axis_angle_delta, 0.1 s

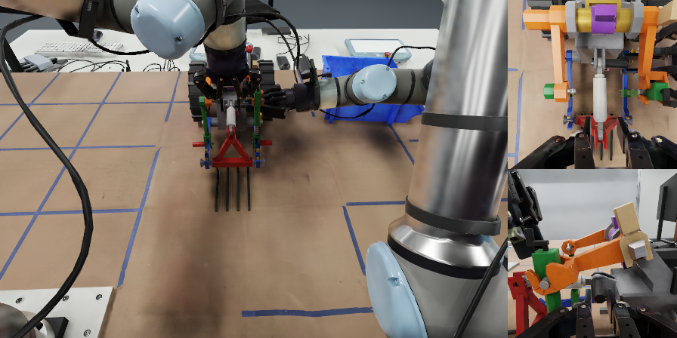R 531 -31 148, 0 99 -14, 100 -1 -2, 22. L 441 16 207, 27 -2 -96, 1 -100 3, 33. Camera -127 -1 562, 71 -5 -70, -5 -100 1

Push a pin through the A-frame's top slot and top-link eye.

right position: 0.0 -0.3 0.0; rotation: 0.08 1.00 -0.05 0.1; gripper: 2.1
left position: -0.1 0.8 -0.2; rotation: -0.01 0.72 0.69 0.5; gripper: 2.3
